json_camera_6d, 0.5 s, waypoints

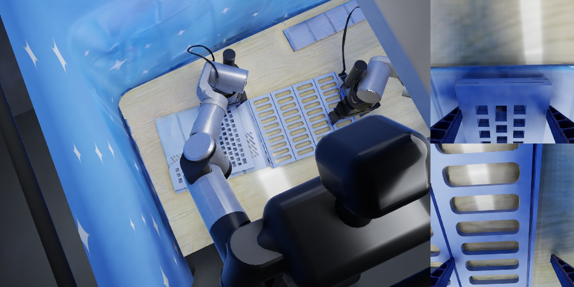R 449 -85 1398, -1 28 96, 95 -29 9, 102. L 28 -117 1395, 1 19 98, 96 -28 5, 86. Camera 1373, 0 -19 -98
{"right": {"position": [0.449, -0.085, 1.398], "rotation": [-0.300, -0.918, 0.260, 0.954, -0.286, 0.090], "gripper": 0.102}, "left": {"position": [0.028, -0.117, 1.395], "rotation": [-0.284, -0.941, 0.185, 0.959, -0.280, 0.048], "gripper": 0.086}}

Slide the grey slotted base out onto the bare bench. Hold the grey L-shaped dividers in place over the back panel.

{"right": {"position": [0.455, -0.086, 1.401], "rotation": [-0.301, -0.917, 0.261, 0.953, -0.286, 0.095], "gripper": 0.103}, "left": {"position": [0.029, -0.117, 1.397], "rotation": [-0.282, -0.942, 0.185, 0.959, -0.278, 0.045], "gripper": 0.045}}
